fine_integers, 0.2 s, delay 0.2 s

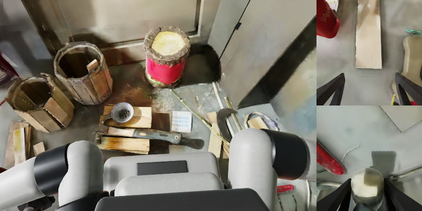R 112 -579 71, -12 -35 -93, 96 -29 -1, 42. L 82 524 82, 56 25 -79, 40 -92 0, 68. Camera 14 21 990, 45 -3 -89, -7 -100 0
11180,-57944,7110,23198,17301,-4495,4196,8152,52416,8228,-27852,-5838,-9599,6833

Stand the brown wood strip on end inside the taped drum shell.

17619,-51693,8597,19232,22319,-2389,0,9053,52896,5883,-27958,-5772,-9629,6962
